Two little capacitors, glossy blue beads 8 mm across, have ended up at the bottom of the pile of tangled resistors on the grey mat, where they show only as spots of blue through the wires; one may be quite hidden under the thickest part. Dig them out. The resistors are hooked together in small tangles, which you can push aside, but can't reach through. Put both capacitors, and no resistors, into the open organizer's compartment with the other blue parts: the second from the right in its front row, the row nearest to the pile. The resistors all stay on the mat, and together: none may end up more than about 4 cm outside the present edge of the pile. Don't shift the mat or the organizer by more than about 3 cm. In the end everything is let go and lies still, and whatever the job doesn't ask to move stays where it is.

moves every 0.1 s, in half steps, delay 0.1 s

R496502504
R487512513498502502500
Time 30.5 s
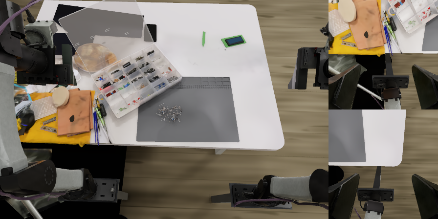C566 R599628325500587550600500500087 L422630327502588547600499498087

R469524527493502505500
R447542545491504507500
R425558558487508509500
R407572562485512508500
R388580564487518509500
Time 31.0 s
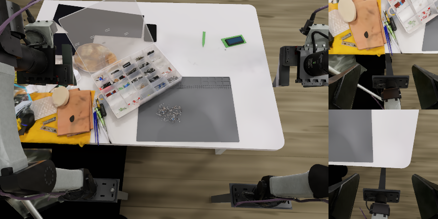C566 R589635330496590544600504502087 L422630327502588547600499498087

R371592561487522507500
R352600550487524505500
R337608539490526501500
R329614520492528499500
R327620500496530496500
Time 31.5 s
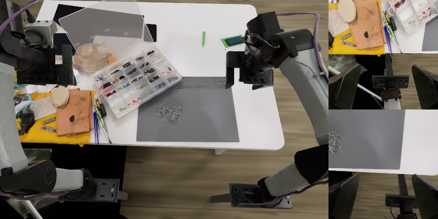C566 R558655338495595531600506499087 L422630327502588547600499498087

R331620480501530494500
R339620463505530494500
R352616450509530495500
R369610442511528495500
R388600440513526495500
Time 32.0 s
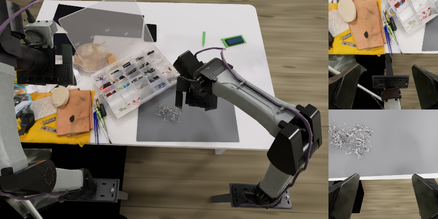C566 R523679328501596528600501492087 L422630327502588547600499498087

R410590440513524495500
R431576446513522495500
R454560459513520495500
R476542477511518495500
R497526494509514495500
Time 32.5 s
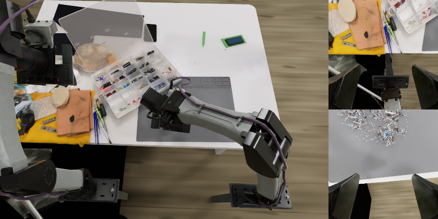C566 R504694314504595532599500486087 L422630327502588547600499498087

R508516503507512495500
R514514503505508492500
R514514501503506492500
R514514500501504492500
R516514498501504492500
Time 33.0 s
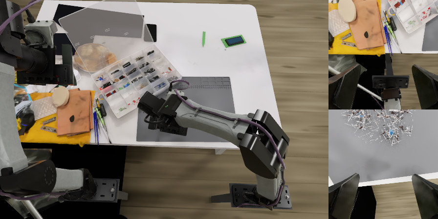C566 R503695314505594534598502482087 L422630327502588547600499498087

R514512498501502492500
R510510497501502494500
R504504498
hold
hold
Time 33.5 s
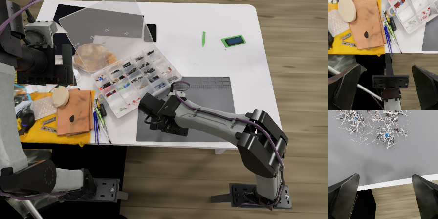C566 R504697315508593535598500480087 L422630327502588547600499498087

hold
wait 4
R504508504498500500460
R503514508498500500460
R504524515500500500460
R504530521500498500470
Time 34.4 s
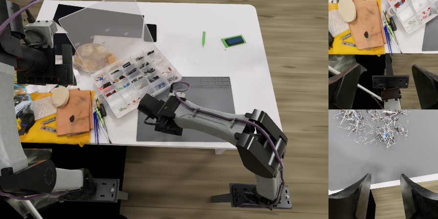C566 R504698314508593535598499480045 L422630327502588547600499498087

R503528528500498502477
R502526538502498502492
R501518542
R501514542
R503506549
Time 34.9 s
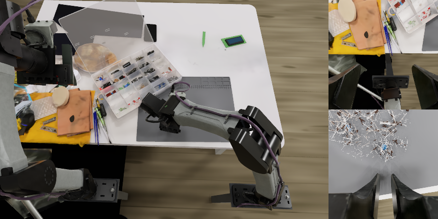C566 R506703318510593534598497479018 L422630327502588547600499498087

R502500559502496504500
R503496569502496504500
R506494579
R506494579504498502500
R504492573506496503500
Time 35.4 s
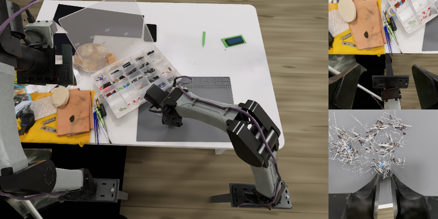C566 R508704325509594532598497479018 L422630327502588547600499498087

R503492569508496503500
R503492567508496503500
R498490554508496503500
R498488542508498503500
R494484536508498503500
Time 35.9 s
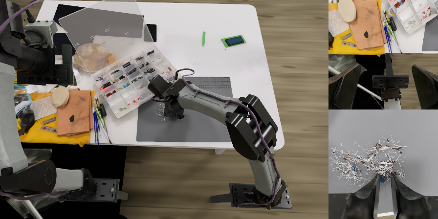C566 R510704332509594532598497480018 L422630327502588547600499498087

R490480533508498505500
R487480523508498505500
R487482513506498503500
R485482506506498503500
R489482509506498503500
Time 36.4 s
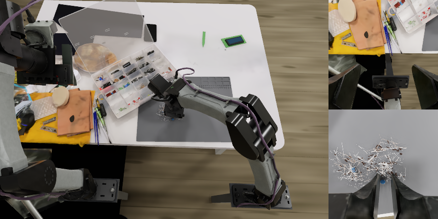C566 R510704332509594532598497480018 L422630327502588547600499498087

R487482505506498503500
R486484499506500505500
R487484495506500505500
R487484491504500504500
R491484493504500504500
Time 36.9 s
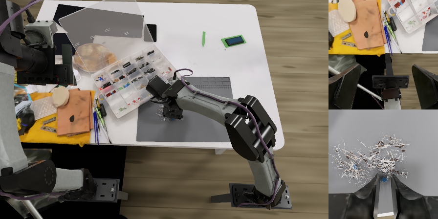C566 R508704331510594533598497481018 L422630327502588547600499498087

R492480499506502505500
R494480501504502504500
R494480501503500506500
R494482501503500506500
R496482502503500506500
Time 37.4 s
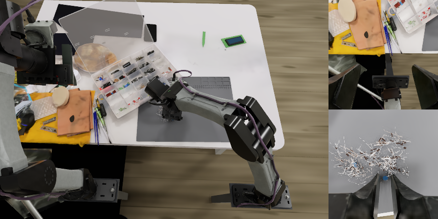C566 R508704330510594534598496481018 L422630327502588547600499498087

R496482502503500506500
R496482502
R494482503
R491484505
R494488503
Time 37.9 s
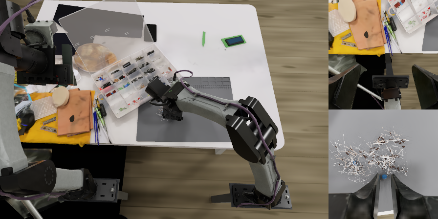C566 R508703330509593534598497480018 L422630327502588547600499498087

R494494503
R496496502
R496498502
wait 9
R500504502498500498500
R500512500
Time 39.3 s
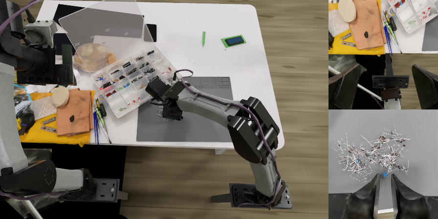C566 R508702330508593535598499481018 L422630327502588547600499498087

R500512500
R506522497496500496500
R507528495495500493500
R509528495495500493500
R509534493493500491500
R509540493493500491500
R509540493493500491500
R511540493493500491500
R511540493493500491500
R509540493493500491500
R511540493493500491500
R511540493493500491500
R509534493493500491500
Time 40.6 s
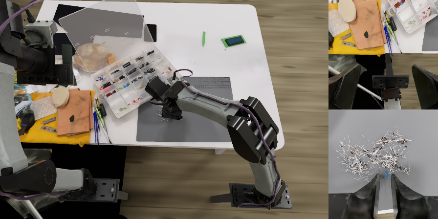C566 R507703330508594534598498481018 L422630327502588547600499498087

R507524495495500493500
R507524495496500496500
R509524493496500496500
R509524493496500496500
R509524493496500496500
R509522493
R509522493
R509522493
R509522493
R509522493
R504506496500500500500
R502488500502500502500
R501476492502486502500
R502464484502474502500
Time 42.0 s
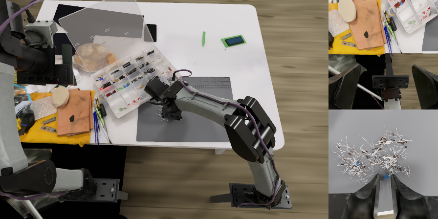C566 R508703330510594533598497481018 L422630327502588547600499498087

R501460472502462502500
R502454458502454504500
R499454452501450506500
R495450451505448509500
R489462475507462511500
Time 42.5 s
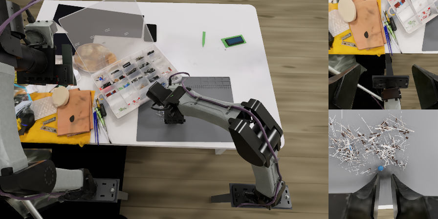C566 R510704324505595532600494501018 L422630327502588547600499498087

R480472496509474513500
R479472510509486513500
R483480508507490511500
R485486506507494511500
R485488504505496509500
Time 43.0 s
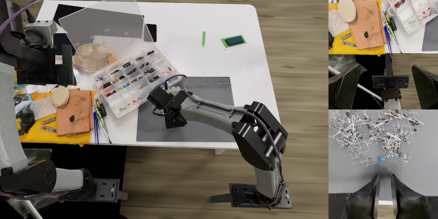C566 R510704322501595532599494514018 L422630327502588547600499498087

R487494505505496509500
R490500503503498506500
R490502503503498506500
R490506503503498506500
R492512501502498504500
R492512501
R492512501
R492510501
R492510501
R492510501
R492512501
R492510501
R492510501
R492510501
R492510501
R492510501
R492510501
R492512501
R489504513505498509500
R486498523509498513500
R486498523509498513500
R483500528509498513500
R480500536509498513500
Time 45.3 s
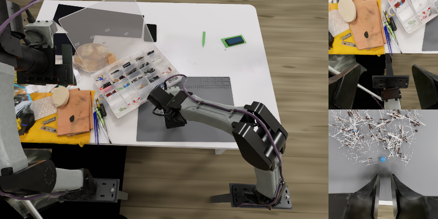C566 R510704322501595531599494516018 L422630327502588547600499498087

R480498540509500513500
R479498546509500511500
R478498552511502511500
R478498556513502511500
R478498556515504512500
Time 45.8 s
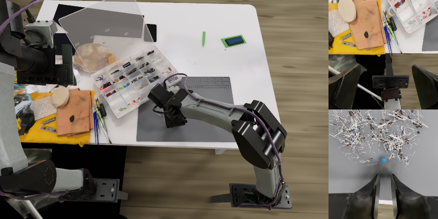C566 R510704322500596528598495518018 L422630327502588547600499498087

R478496558517504512500
R477496562519506512500
R477496562519506512500
R477496562521506512500
R477496560521506512500
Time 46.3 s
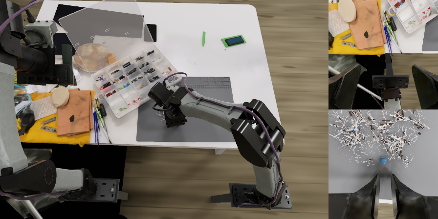C566 R510704322499597525598496519018 L422630327502588547600499498087

R477494562523506513500
R477496560523506511500
R477496562523506513500
R477496560523506513500
R477496560523506513500
R477496560523506513500
R477496562523506513500
R477496560523506513500
R477496560523506513500
R477496562523506513500
R500500500500500500500
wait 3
R497484508504500504500
R493468509507500507500
R495464512507516507500
R495460513509532507500
R496456518512546505500
R498452522512552503500
R504456523512556501500
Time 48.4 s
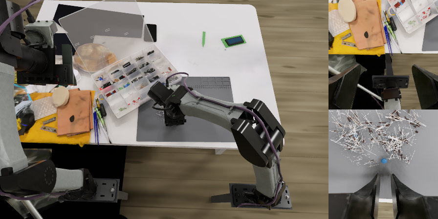C566 R508703323500596527600498507018 L422630327502588547600499498087

R508462519510558499500
R512468517508560497500
R512468519508560497500
R512470519509560495500
R514470518511560495500
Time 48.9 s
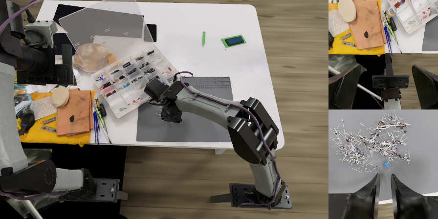C566 R507701326509596528597499474018 L422630327502588547600499498087

R514472516511560495500
R516472516509560495500
R516472516509560495500
R516472516509560495500
R519474512509560493500
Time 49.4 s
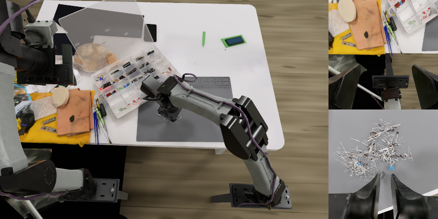C566 R505701329519595526583499444018 L422630327502588547600499498087

R519472512509560493500
R521478506507544493500
R526484501507528493500
R528486499505516494500
R526488499505510492500
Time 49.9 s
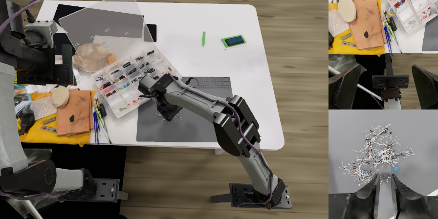C566 R504702330525594522565500424018 L422630327502588547600499498087

R528492497503506492500
R524490499503504492500
R524488501503504492500
R520484502505504494500
R520484502505504494500
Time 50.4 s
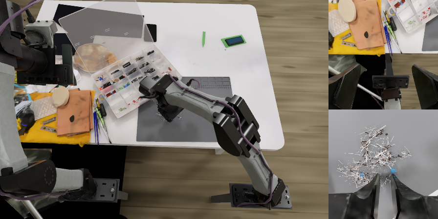C566 R505703330526594521564499423018 L422630327502588547600499498087

R522484502505504494500
R522484502505502494500
R518484502503502494500
R518484502503502494500
R516484502503502494500
R516484502
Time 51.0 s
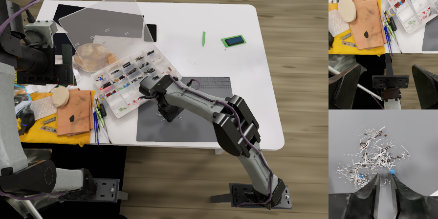C566 R505703330527594521563499422018 L422630327502588547600499498087

R514486500
R508486499
R500488498
R492488497
R488490499501498506500
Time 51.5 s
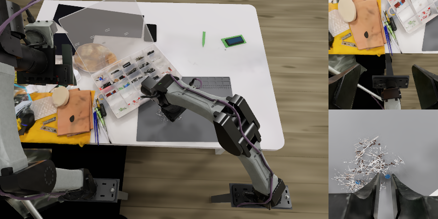C566 R509703330532592522562497422018 L422630327502588547600499498087

R488492499501498506500
R488496499
R490502499
R492506499
R492506499
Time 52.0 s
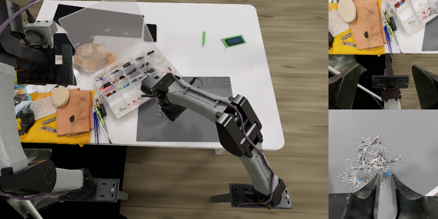C566 R509701330531592523562498422018 L422630327502588547600499498087

R492504499
R492504501
R492504501
R494502501
R496502500
hold
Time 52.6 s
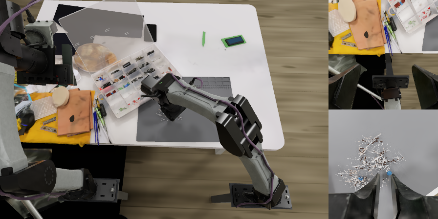C566 R508701330530593523562499422018 L422630327502588547600499498087

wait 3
R504504496
R507508495
R507508495
R504500498
R500494502
R500492500
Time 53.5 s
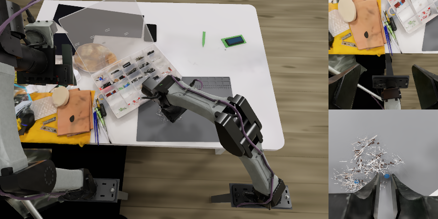C566 R508703329530593522562498422018 L422630327502588547600499498087

R500492500
R500490500
R500490500
R500492500
hold
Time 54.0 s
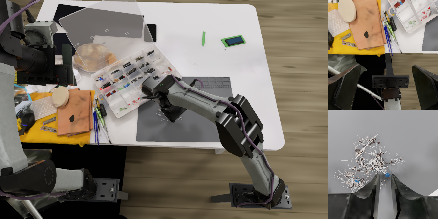C566 R508702330530593522562499422018 L422630327502588547600499498087

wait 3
R502508498496500498500
R502512498
R504516496496500496500
R504520496495500493500
R506524497495500493500
R507528495493500493500
R507528495493500493500
R507528495493500493500
R506528497495500493500
R506528497495500493500
R506526497495500493500
R504522496495500493500
R502510498
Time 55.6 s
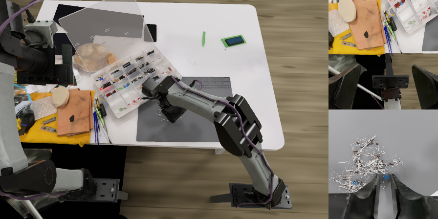C566 R509704329531593521562497422018 L422630327502588547600499498087

R502510498
R502510498
R502508498
R502508498
R502508498
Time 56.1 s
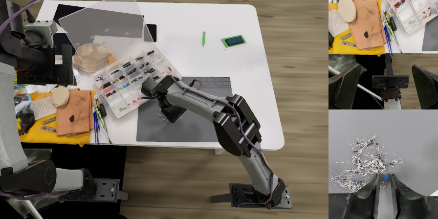C566 R509704329531593520562496422018 L422630327502588547600499498087

R502508498
R502508498
R502508498
R502508498
R502508498500500500482
R502508498500500500482
R507508493496500498493
R509508491496500496495
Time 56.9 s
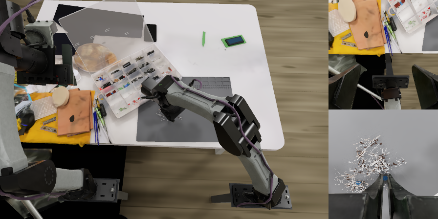C566 R508704330530593522562498422007 L422630327502588547600499498087

R509508491496500496495
R509508491496500496495
R509486491
R509464493
R507448493498488496495
R507432495502474496495
R498418504508462501495
R486406515517452508495
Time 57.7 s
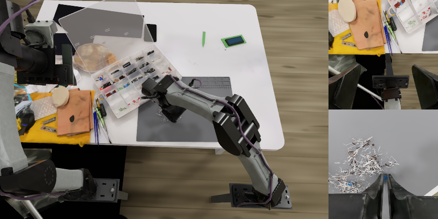C566 R510704328534592519567491426007 L422630327502588547600499498087

R479392526523446511495
R472380539529444515495
R460376556534444520495
R461382560534444520495
R459390566534442520495
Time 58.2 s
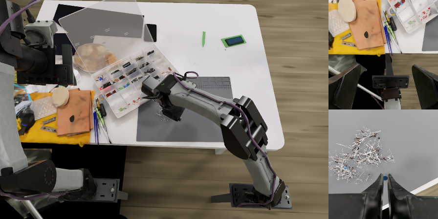C566 R511698328528592527586489450007 L422630327502588547600499498087

R458394572534442520495
R457398578536444520495
R457400582536444522495
R457402584536446524495
R453402585535446526495
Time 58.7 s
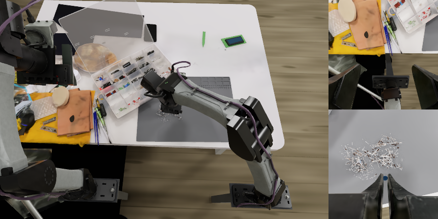C566 R508695334515592537598491483007 L422630327502588547600499498087

R449402583535444526495
R443400582535442528495
R443396582537442530495
R443396582537444530495
R443394584537444530495
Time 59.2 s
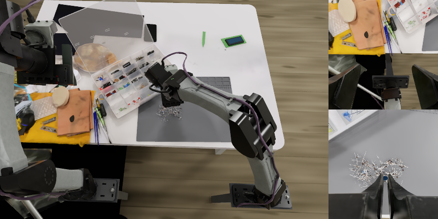C566 R506696343500591541599493516007 L422630327502588547600499498087

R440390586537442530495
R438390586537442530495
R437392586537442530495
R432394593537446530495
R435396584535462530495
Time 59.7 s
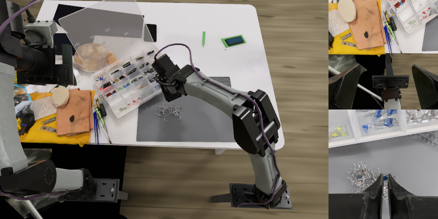C566 R505694350482590540588497547007 L422630327502588547600499498087

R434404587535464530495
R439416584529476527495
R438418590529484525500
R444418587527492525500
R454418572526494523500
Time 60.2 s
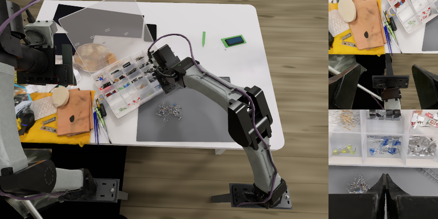C566 R499694360471587540580499560000 L422630327502588547600499498087

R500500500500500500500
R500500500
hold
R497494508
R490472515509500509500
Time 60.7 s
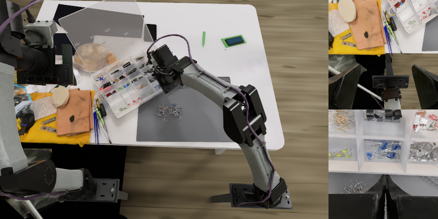C566 R500699360474590535579499561000 L422630327502588547600499498087

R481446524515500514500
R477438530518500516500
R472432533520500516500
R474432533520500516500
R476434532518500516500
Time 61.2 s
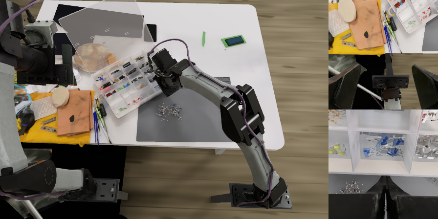C566 R501702359476591533579499561000 L422630327502588547600499498087

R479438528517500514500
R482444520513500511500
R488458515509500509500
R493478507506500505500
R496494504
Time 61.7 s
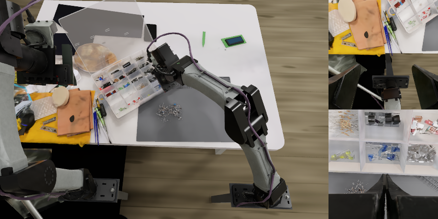C566 R498695362470587540579499561000 L422630327502588547600499498087

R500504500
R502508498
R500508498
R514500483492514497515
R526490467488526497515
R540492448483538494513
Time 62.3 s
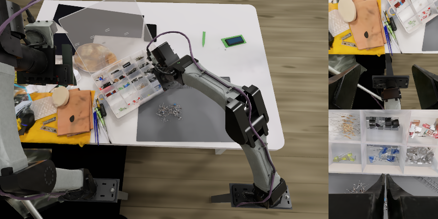C566 R498694362470586540580500560009 L422630327502588547600499498087

R551496437481544492500
R551510439481540490500
R547530439479536488500
R544542442479534486500
R544546442479530486500
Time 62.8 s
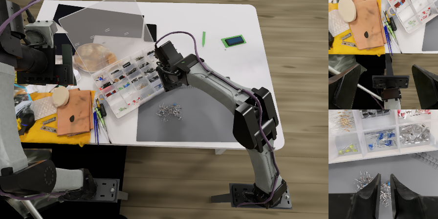C566 R502689357475588541590505544015 L422630327502588547600499498087

R539538452483524486500
R532532461489518489500
R527532469493512491500
R525536471495510491500
R518534478497508494500
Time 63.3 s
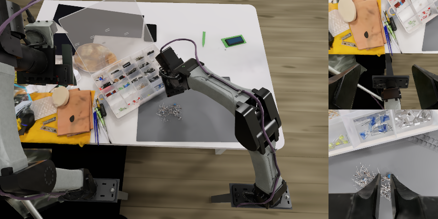C566 R506693352481591538594505535015 L422630327502588547600499498087

R514532483499506494500
R514530485497506494500
R514526485497506492500
R514524483497506492500
R514524483497506492500
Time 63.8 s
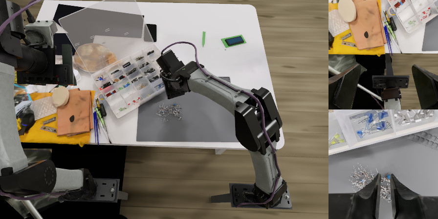C566 R506695352481590538594505534015 L422630327502588547600499498087

R514524483497506492500
R516524482495506491500
R516524482495506491500
R514522483495506493500
R511514489497504494500
R507508493
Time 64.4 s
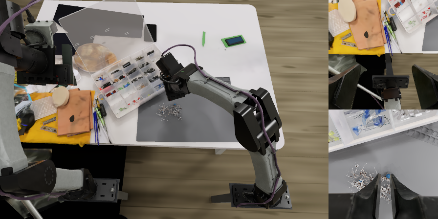C566 R507697350484591538595503533015 L422630327502588547600499498087

R504504496
R504504496
R504504496
R504504496
R504504496
R502502496
